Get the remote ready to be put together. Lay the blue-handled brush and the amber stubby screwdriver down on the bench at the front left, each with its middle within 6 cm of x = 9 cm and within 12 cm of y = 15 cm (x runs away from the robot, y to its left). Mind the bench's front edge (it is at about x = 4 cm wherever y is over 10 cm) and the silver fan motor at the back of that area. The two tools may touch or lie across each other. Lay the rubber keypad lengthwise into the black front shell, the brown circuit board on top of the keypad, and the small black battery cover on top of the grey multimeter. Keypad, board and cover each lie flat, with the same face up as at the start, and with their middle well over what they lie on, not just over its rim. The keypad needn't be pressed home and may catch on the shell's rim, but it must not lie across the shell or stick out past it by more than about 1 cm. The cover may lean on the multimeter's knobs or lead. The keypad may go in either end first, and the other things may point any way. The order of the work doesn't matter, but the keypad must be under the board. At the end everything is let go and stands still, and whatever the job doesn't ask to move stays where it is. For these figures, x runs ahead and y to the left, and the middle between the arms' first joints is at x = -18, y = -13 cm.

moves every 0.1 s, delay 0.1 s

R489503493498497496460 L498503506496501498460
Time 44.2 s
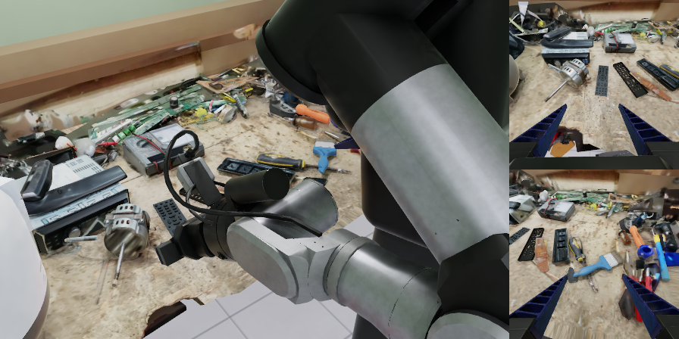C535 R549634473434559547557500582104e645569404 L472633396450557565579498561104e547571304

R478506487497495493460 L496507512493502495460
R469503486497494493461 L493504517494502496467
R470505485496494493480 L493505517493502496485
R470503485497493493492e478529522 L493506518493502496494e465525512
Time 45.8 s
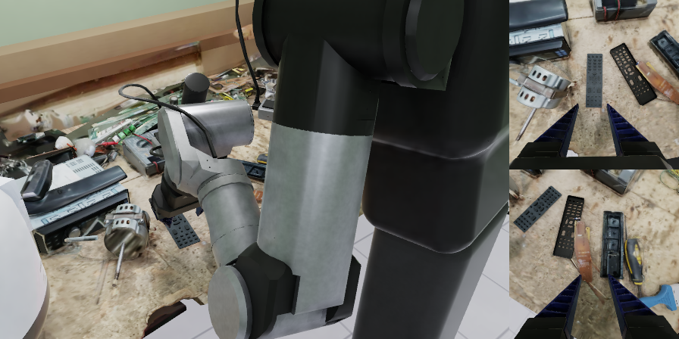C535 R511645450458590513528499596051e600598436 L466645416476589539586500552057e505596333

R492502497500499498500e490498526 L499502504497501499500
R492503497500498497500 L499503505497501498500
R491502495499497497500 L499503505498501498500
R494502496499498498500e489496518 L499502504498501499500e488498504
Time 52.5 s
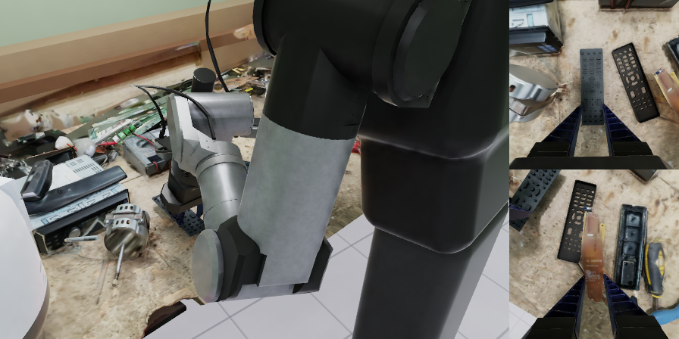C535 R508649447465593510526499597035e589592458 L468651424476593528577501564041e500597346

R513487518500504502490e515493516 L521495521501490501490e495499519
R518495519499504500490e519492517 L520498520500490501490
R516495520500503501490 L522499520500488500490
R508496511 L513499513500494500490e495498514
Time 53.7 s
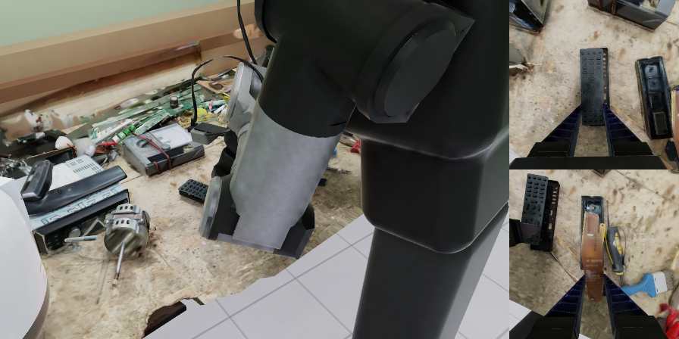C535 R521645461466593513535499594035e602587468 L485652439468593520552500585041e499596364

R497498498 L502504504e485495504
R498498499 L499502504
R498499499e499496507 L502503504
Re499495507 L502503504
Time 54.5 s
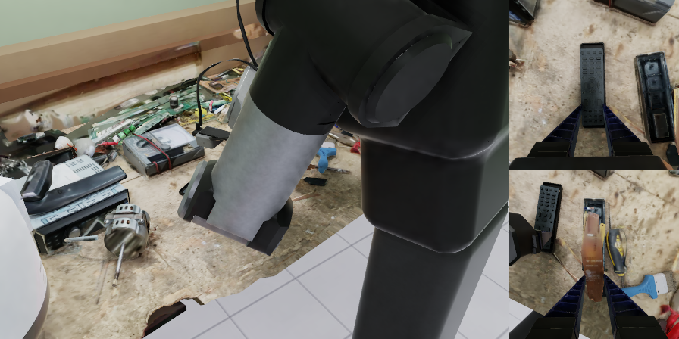C535 R520645460465593513534500594035e602586470 L487654440468593519552500585041e493594366

L499499502
L499499502
hold
hold
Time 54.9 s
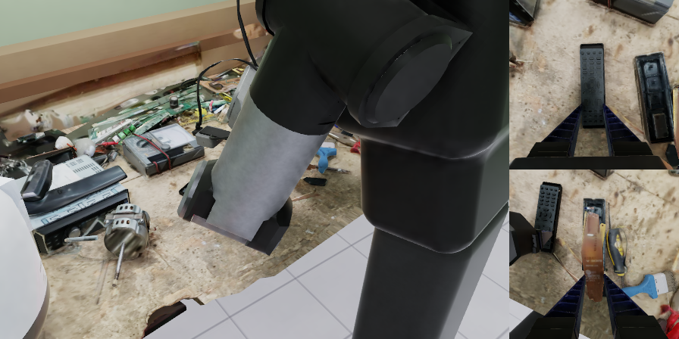C535 R520645460465593513534500594035e602586470 L487654441468593520552500585041e493594366

hold
L500499500500499500516
L500500500500499500516
L500500500500500500513
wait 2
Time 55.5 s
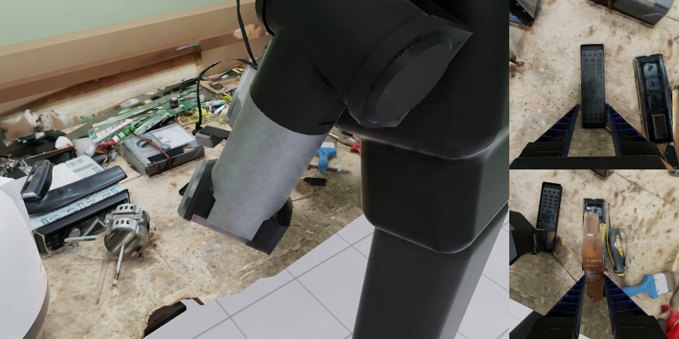C535 R520645460465593513534500594035e602586470 L487654441468593520552500586055e493594366

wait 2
L499486499501502502500
L497473498502505504500
R488500493500502500490 L492476493504510505500
R476501486500503500490 L486484486505514504500
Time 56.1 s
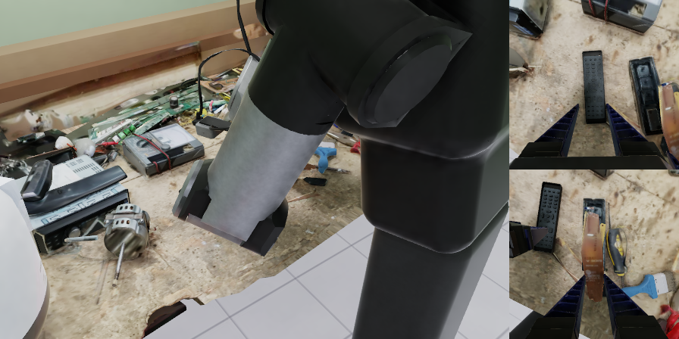C535 R518645460466593513536500593035e598587469 L484646440465590526559500581055e489592361

R470501482500503501490 L483494478503515503500e471489459
R471501484500503500490 L481498478504515503500e472485456
R471501483500503500490e465501492 L482499476504516504500
R470501484501503500490e465499492 L484499474503516504500
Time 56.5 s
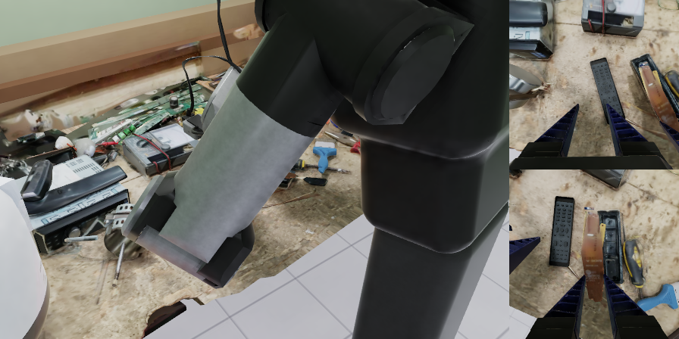C535 R507645453465593514540501592035e587589464 L477644432467587537574499567055e480588347

R470502484501503500490 L487499473504514504500
R471501483500503500490 L490498471506512504500
R472504484500503499490 L495498468507509504500
R472506485500503499490e467490494 L496498467508506504500
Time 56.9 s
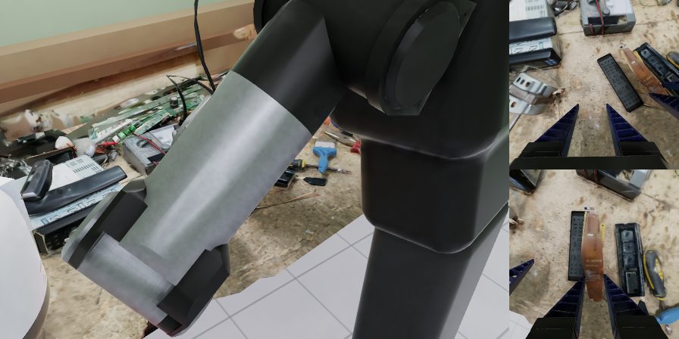C535 R493646445466593516545500589035e573588460 L471643420470580552587500550055e475577324

R484504491e479489504 L501501479504503501500
R492511498 L502501481503502501500e511488475
R495519498501501500490 L502497482506503503500e514485471
R496519497 L502501476504502502500
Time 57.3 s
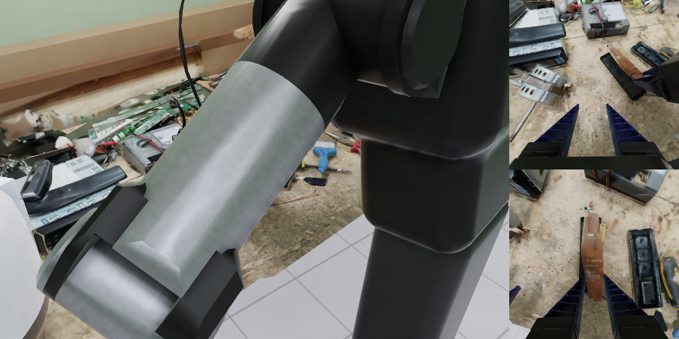C535 R488650443467593517546500589035e566586459 L471642413470574560589500546055e477570312

R499512496e495495505 L502501486
R501505498e495492510 L502501489501501501500
R499500502 L502499490503502502500
L502501488
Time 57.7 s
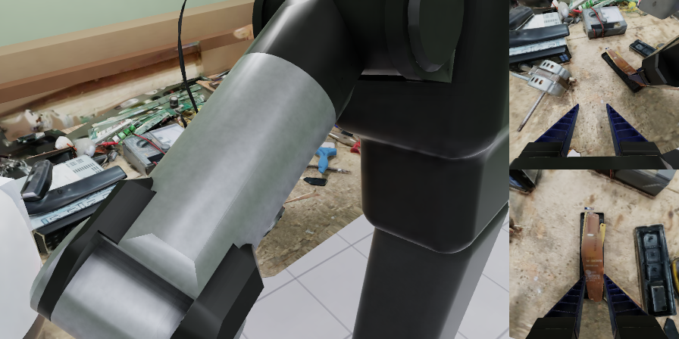C535 R487654442467593518547500588035e564584460 L472641407470570565591500542055e481564304

L500502489501501500500
Re497494507 L500500492502501501500
Re496493509 L500502491
R499499502 L501501492501500500500
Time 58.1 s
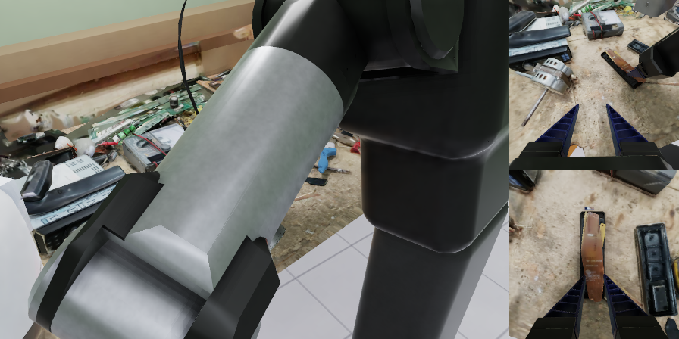C535 R487654442467593518547500588035e564583461 L472641404470568567591500541055e483561301

L500501493501501501500
L500502493
L500501495
Re498495506 L500501497
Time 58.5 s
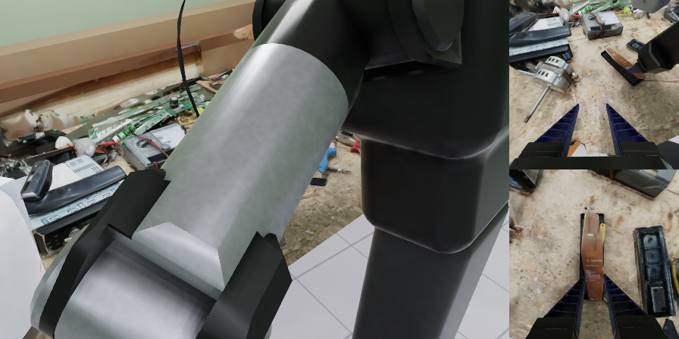C535 R487654442467593518547500588035e563583461 L472641402470567568592501540055e484560299

Re498495506
hold
hold
hold
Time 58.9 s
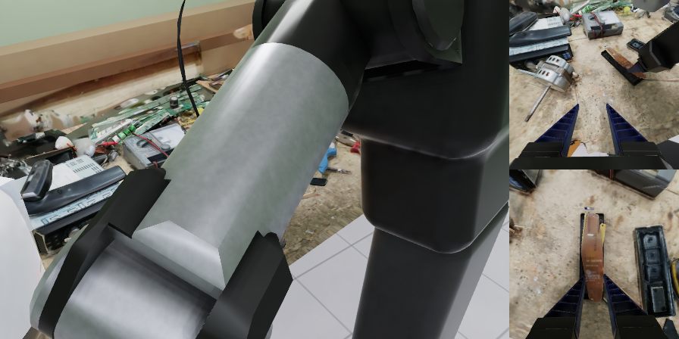C535 R487654442467593518547500588035e563582462 L472641402470567568592501540055e484560298

hold
hold
hold
hold
R500500500500500500516 L498501492501495500500
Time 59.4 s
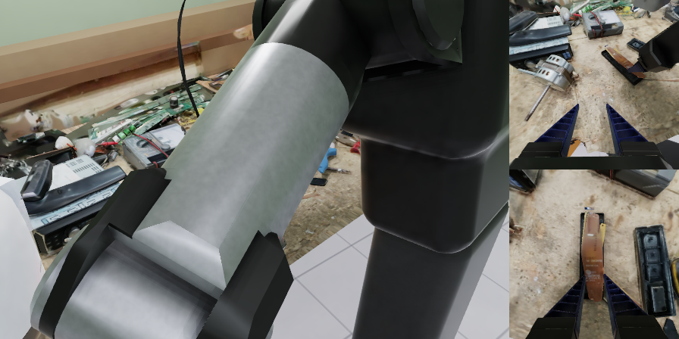C535 R487654442467593518547500588035e562582463 L472641402470567568591500540055e485560298

R500500500500500500516 L496502483502490501500
R502486500500502500513 L497503479501488501500
R503473501500504500500 L496503479500488500500
R505473504500508502500e497491510 L496502480501488500500
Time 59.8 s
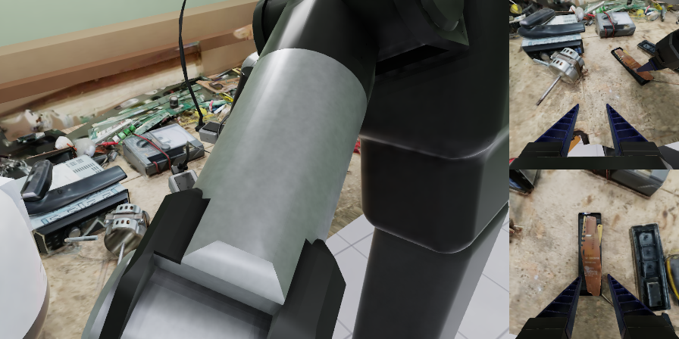C535 R488649442468593519550499587049e563581464 L470642394459565563584501554055e495561294

R512481509501512502500e501493511 L496502480501488501500
R519491513503514501500 L497503479500488501500
R522497514504516501500 L496503479500488501500
R526502515503517501500 L496503479501488501500
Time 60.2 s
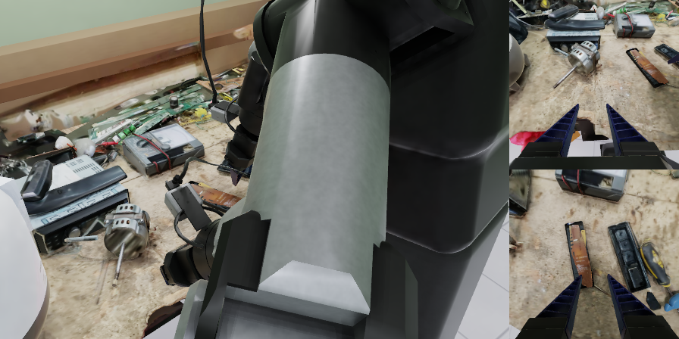C535 R494644447471591528565498576049e564580467 L468642387448564557575501566055e505562291

R526502515502516501500e512501508 L496503479501488501500
R527502516503516501500e510499509 L496503479500488500500
R525501517504516501500 L495503479500488500500
R526502515503517501500 L495502479501488501500e531501501
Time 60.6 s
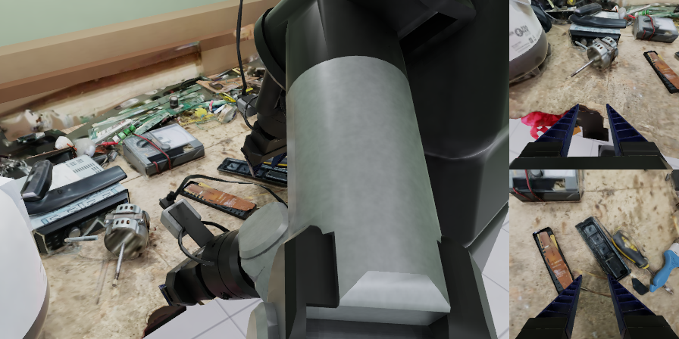C535 R505644455477589539583497556049e569581469 L467643379438562548562501578055e516562290

R527502516502517501500 L496503478501488501500e532501503
R526502516502517501500e511501505 L497503478500488501500
R525502516503517501500e501487517 L496502480500488501500
R525501516503516501500 L496502480501488501500
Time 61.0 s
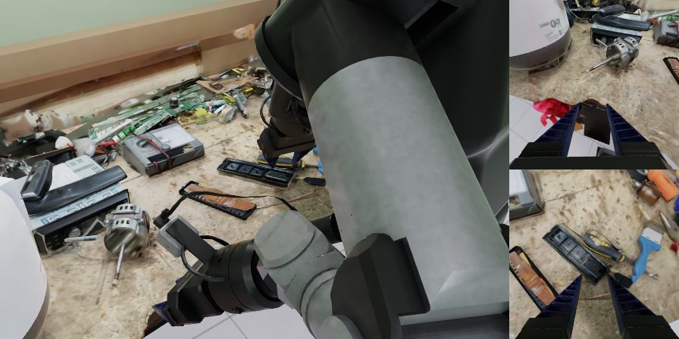C535 R517646462489587547596497528049e573580472 L464643369429560536546501589055e529563292

R524499519504515501500 L496502479501488501500
R525501517504516501500e495479519 L496503478500488500500
R524500518504516501500e496481516 L496503479500488501500
R521500516503514501500 L498502488500493501500
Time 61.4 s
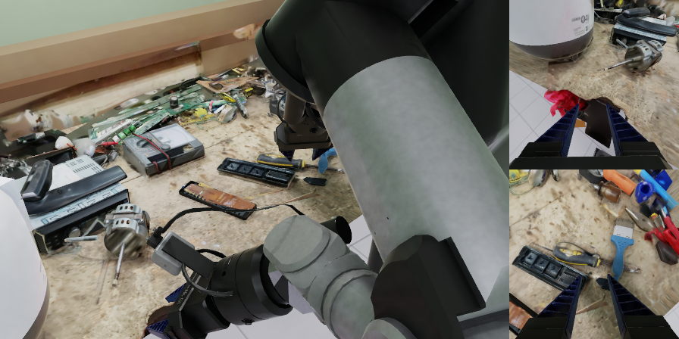C535 R528646470501585553600497503049e572573479 L462644361423559524529500596055e535563293

R518501512503512501500 L500501496
R516501509502510500500e500491507
R508500506501505500500
R506500505501504501500
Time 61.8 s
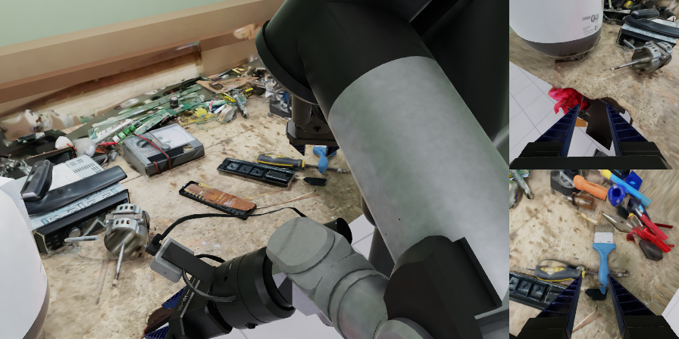C535 R534647474508583555599498489049e573570482 L462644360422559522528500596055e537564294

R508501505501505500500e497490506
R509501505501505500500e494487507
R504499506501503501500
R505500503500503500500
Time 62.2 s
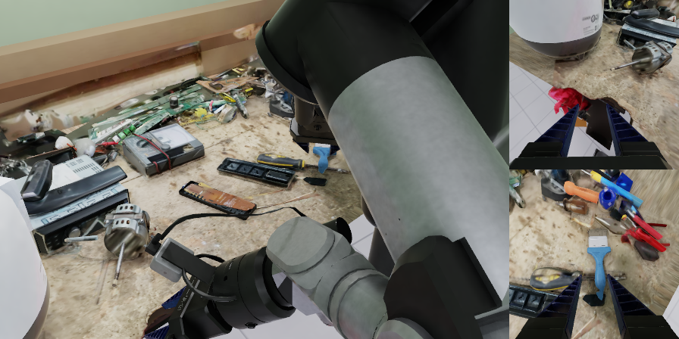C535 R537647476511582556598499482049e572567484 L462644360422559522528500596055e537564294

R505500502500503500500
R505500503501504500500e491487505
R506500503501504500500e489483506
R502498505
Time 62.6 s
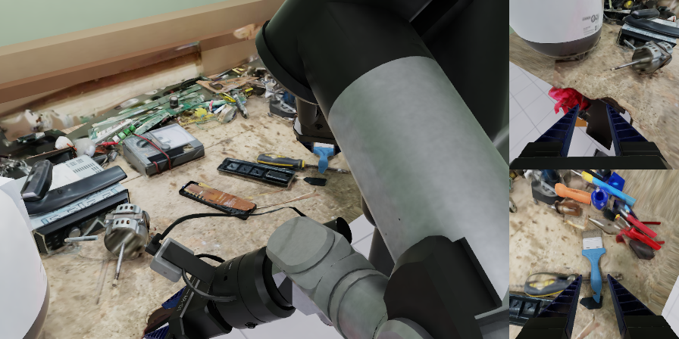C535 R539647477514582555597500476049e571564486 L462644360422559522528500596055e537564294

R502500501
hold
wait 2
R500508502500498500500
R501514504500496500500
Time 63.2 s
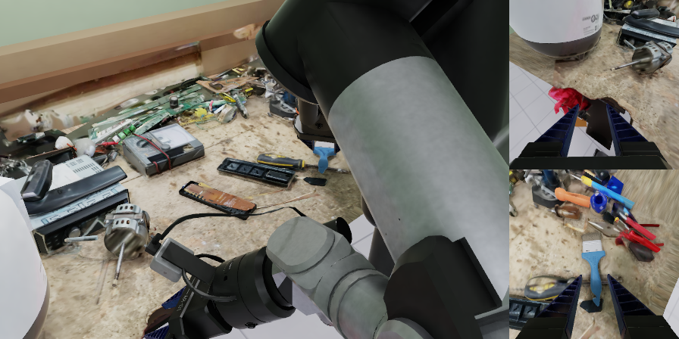C535 R539647478513582556597500476049e570562486 L462644360422559522528500596055e537564294

R504515505500497499500
R504508503e494492502
R502507502e490490501
R498506503
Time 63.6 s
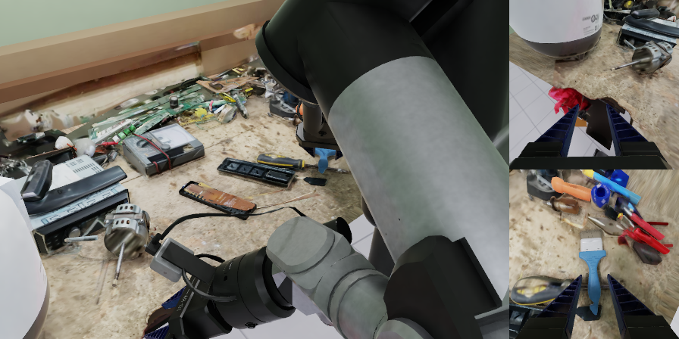C535 R540652479512582556598500480049e569562486 L462644360422559522528500596055e537564294

R501507501
R500507501
R501507500
R501506500e496498499
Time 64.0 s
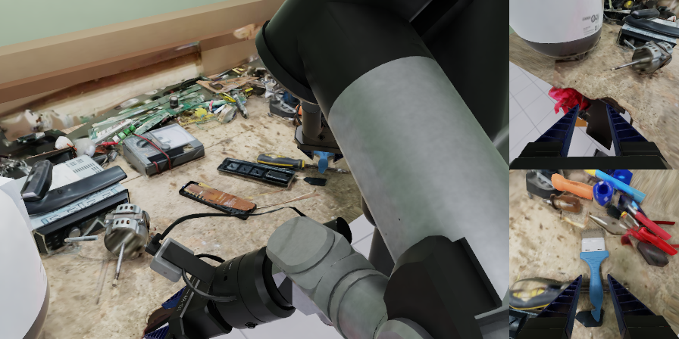C535 R540655480512582556598500479049e568561486 L462644360422559522528500596055e537564294

R501507500e495498499
R499504501
hold
hold
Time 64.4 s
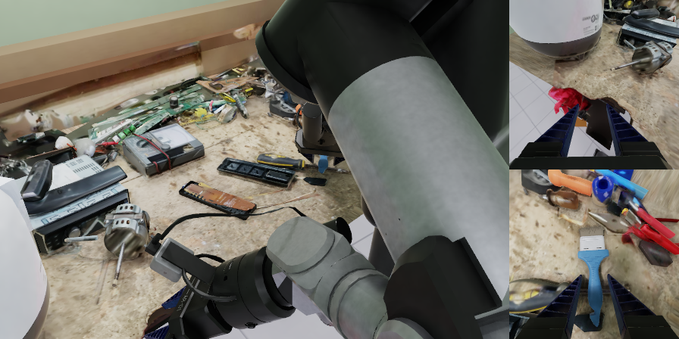C535 R540657480512582556598499480049e567561486 L462644360422559522528500596055e537564294

hold
hold
R500500500500499500460
R500500500500499500460
R500500500500500500465
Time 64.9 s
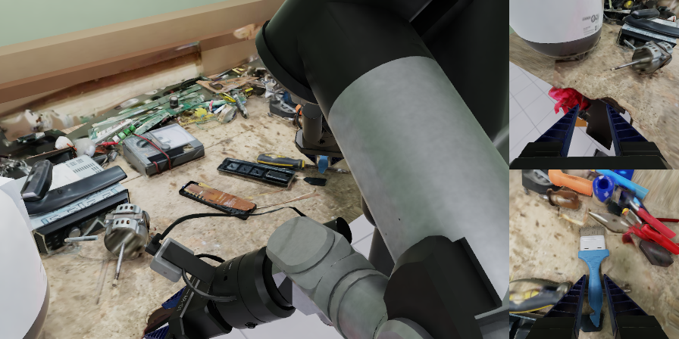C535 R540657480512582556598500480028e567561486 L462644360422559522528500596055e537564294

R500500500500500500480
R500500500500500500480
R500500500500500500480
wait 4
R500485500
R500471500
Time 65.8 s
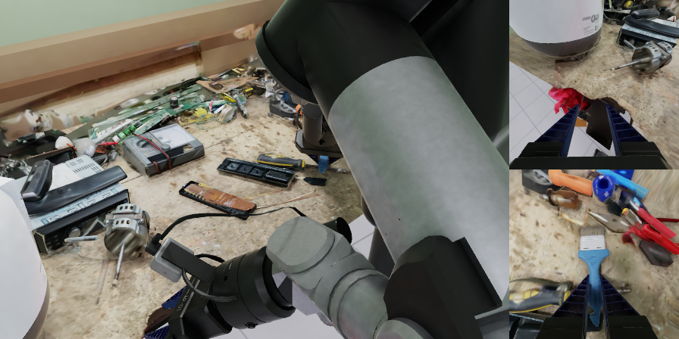C535 R541655480513582556598499480021e567560486 L462644360422559522528500596055e537564294

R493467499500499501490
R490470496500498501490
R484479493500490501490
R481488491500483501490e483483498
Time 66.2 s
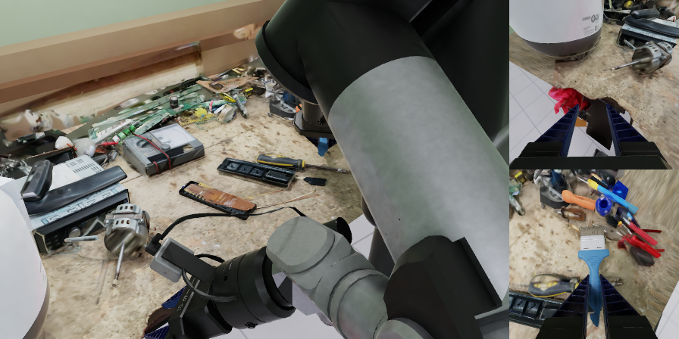C535 R537643479508582557599500486004e564554488 L462644360422559522528500596055e537564294

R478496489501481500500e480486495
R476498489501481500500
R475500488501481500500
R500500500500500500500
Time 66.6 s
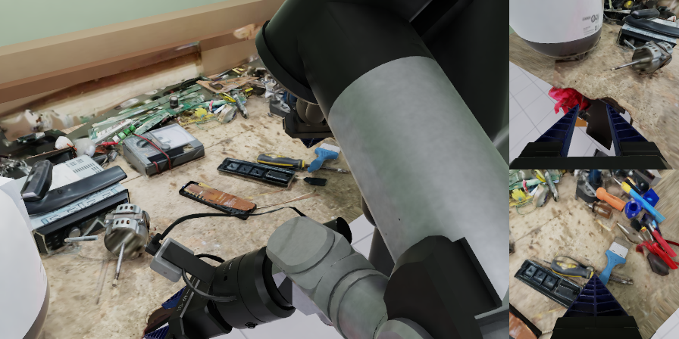C535 R528642474493581558599500511000e559550487 L462644360422559522528500596055e537564294

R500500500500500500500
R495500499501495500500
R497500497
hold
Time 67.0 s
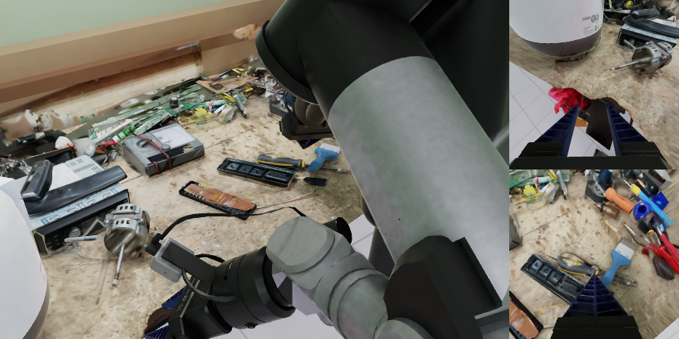C535 R527642474491581558599500515000e558550486 L462644360422559522528500596055e537564294

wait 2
R505502503499508500540
R511504506499516500540
R513505507500519499531
R514506507500519499511
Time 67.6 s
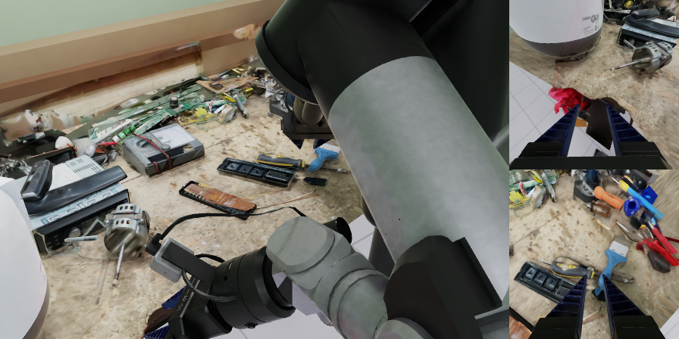C535 R530643475500581558600500500035e559551486 L462644360422559522528500596055e537564294

R513506506499519500500
R513506506499519500500
R513506507500520500500e499497501
R513506507500520500500e498494501
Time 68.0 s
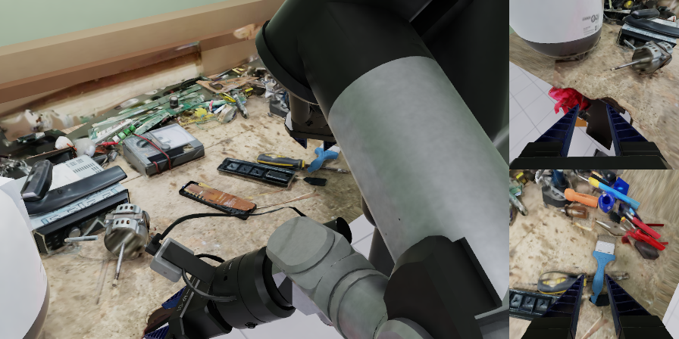C535 R536646477519582554595500468041e560554486 L462644360422559522528500596055e537564294

R509509508500515500500
R509514506499513500500
R507510503499508500500
R503509501
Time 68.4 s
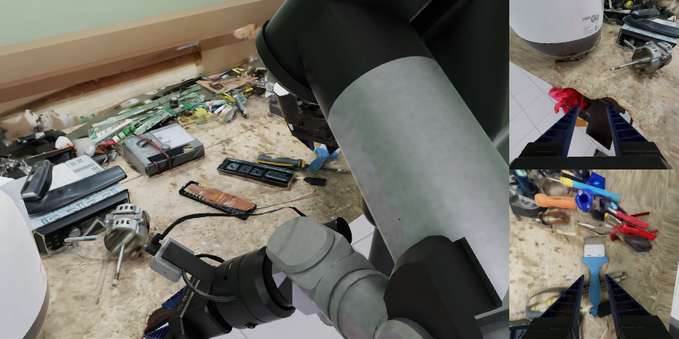C535 R539649480527582550588500453041e560554486 L462644360422559522528500596055e537564294

R501511499e495501496
R501511499e494502496
R500508502
R500507501
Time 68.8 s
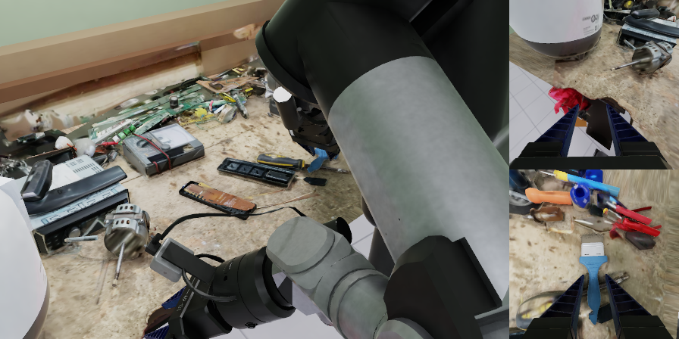C535 R539653480527582550588500452041e560555485 L462644360422559522528500596055e537564294

R502507499
R501507500
R502507500
R502507500
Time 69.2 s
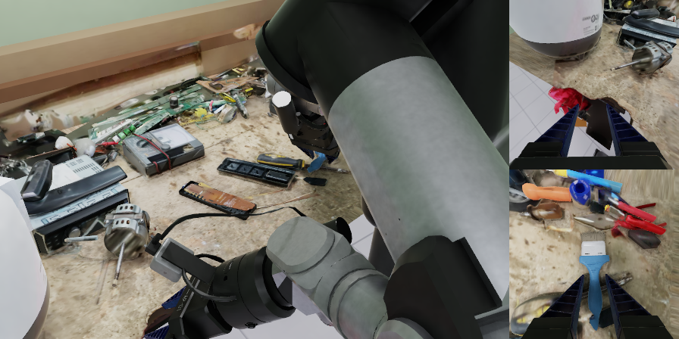C535 R539656480527582550588500452041e559556484 L462644360422559522528500596055e537564294

R501504499
R501502499
hold
hold
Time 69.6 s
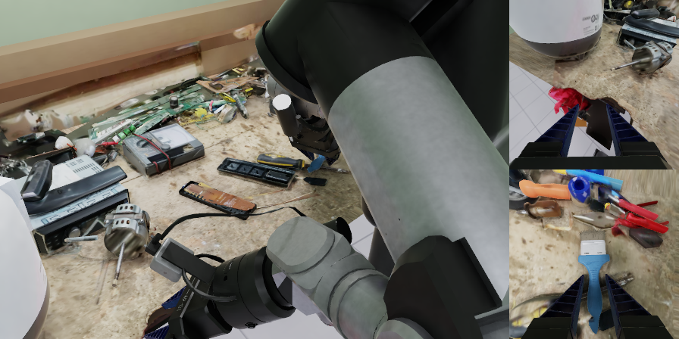C535 R539656480527582550588500452041e559557484 L462644360422559522528500596055e537564294

hold
R501501500500500499460
R501501500500500499460
R501500500500501500474
R501500500500500500483
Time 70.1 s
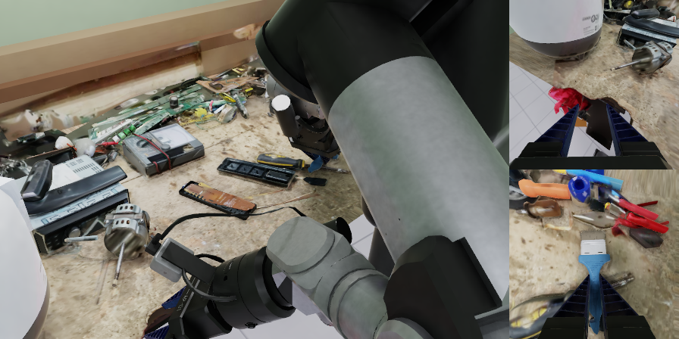C535 R539657480528582550588500452018e559557484 L462644360422559522528500596055e537564294

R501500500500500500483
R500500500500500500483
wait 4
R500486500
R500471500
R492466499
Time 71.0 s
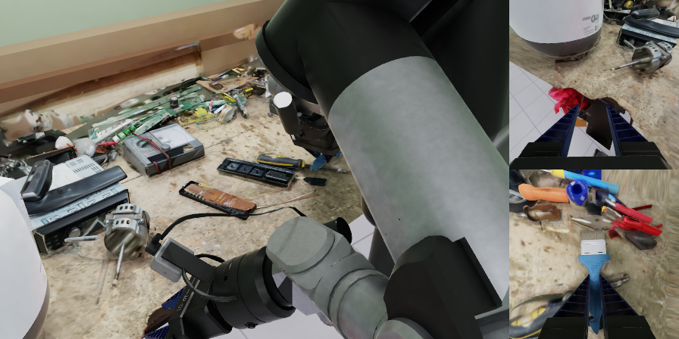C535 R541651480529582550587499452018e559555485 L462644360422559522528500596055e537564294

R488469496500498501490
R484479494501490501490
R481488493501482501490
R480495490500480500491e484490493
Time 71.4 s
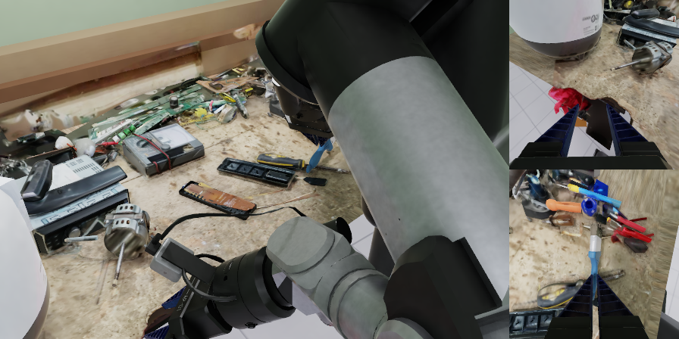C535 R535642478521582554593499464000e557549485 L462644360422559522528500596055e537564294

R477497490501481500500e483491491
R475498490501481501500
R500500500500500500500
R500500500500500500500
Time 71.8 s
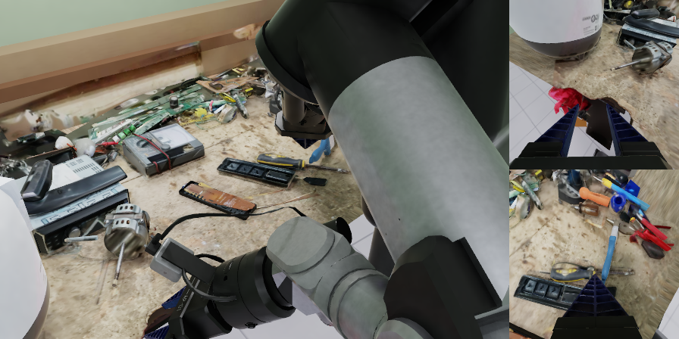C535 R529642475511582557598499483000e552547483 L462644360422559522528500596055e537564294

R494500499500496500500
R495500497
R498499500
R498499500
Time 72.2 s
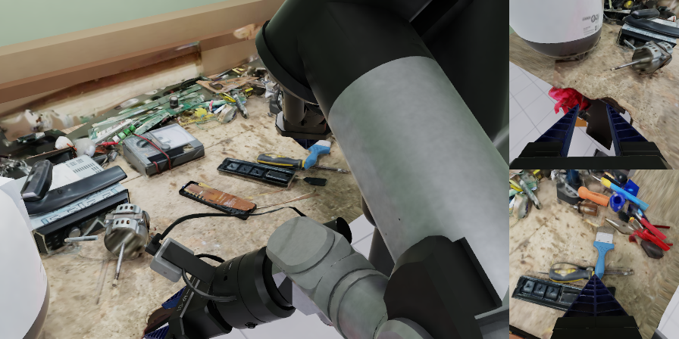C535 R529642474510582557599499484000e553547483 L462644360422559522528500596055e537564294

R498499500
R504501511501503501540
R510504521501506501540
R515506527501508500540
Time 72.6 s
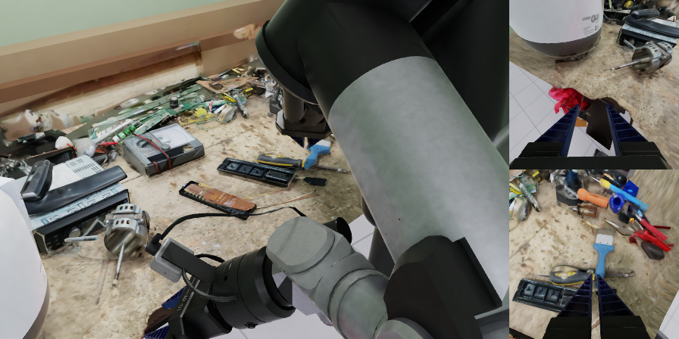C535 R529643477511581557598500481021e554547484 L462644360422559522528500596055e537564294

R515507526500508500540
R515507526500508500531
R515506526501508500516e521507510
R509504516501505500500e515508506
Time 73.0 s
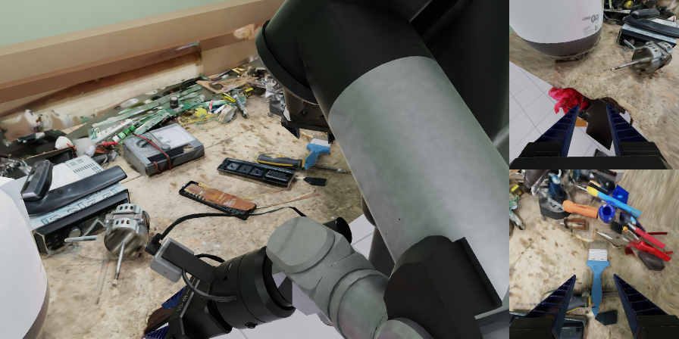C535 R536645490518581556595500469075e561547489 L462644360422559522528500596055e537564294

R506509509500504500500
R504513509500504500500
R506513510500504500500
R503512505
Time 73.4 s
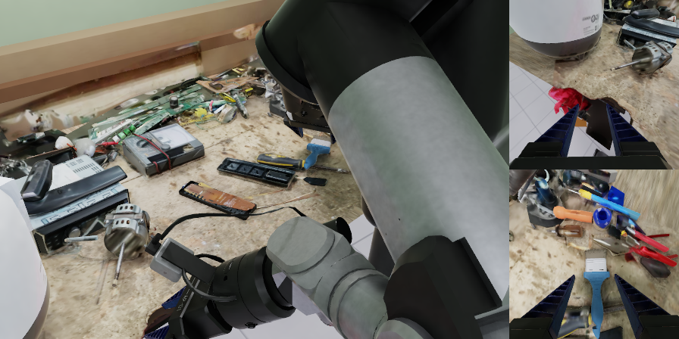C535 R538650493521581555593501464075e565550490 L462644360422559522528500596055e537564294

R502511502e505514497
R501510500e505514497
R501509499
R500507500
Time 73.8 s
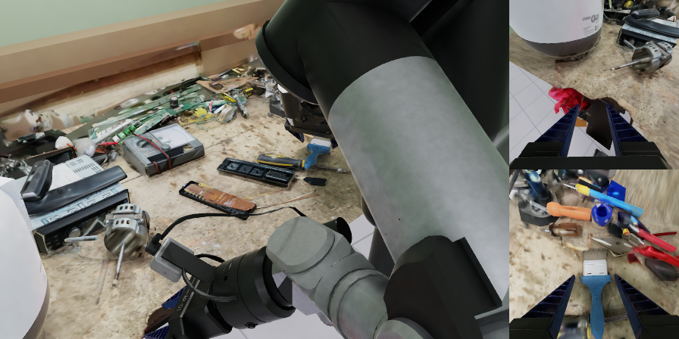C535 R538653494521581555593500463075e566554489 L462644360422559522528500596055e537564294

R500506500
R501506500
R501507499
R501505499
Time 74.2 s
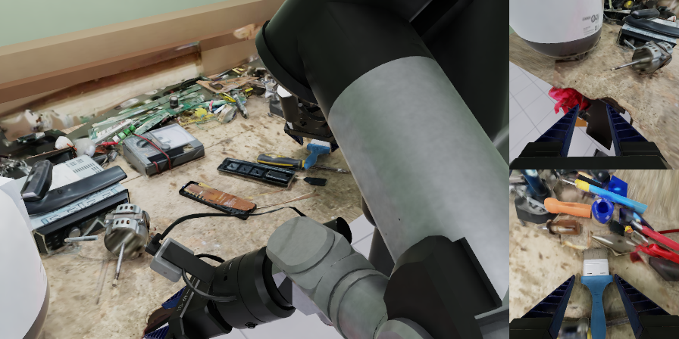C535 R538656494521581555593501463075e566555488 L462644360422559522528500596055e537564294

R500502500
Re503505499
Re503505499
hold
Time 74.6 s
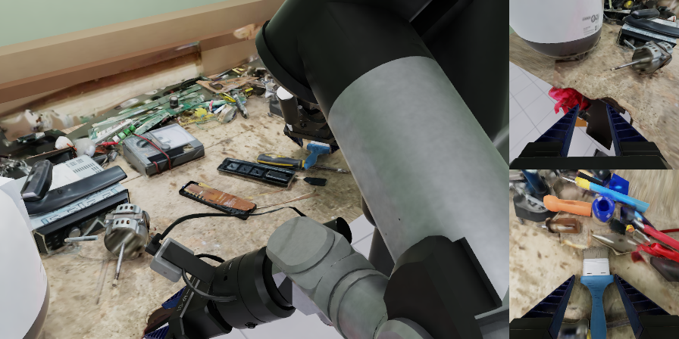C535 R538656494521581555593500464075e566556488 L462644360422559522528500596055e537564294

hold
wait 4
R500502499
R500503497
R499502496
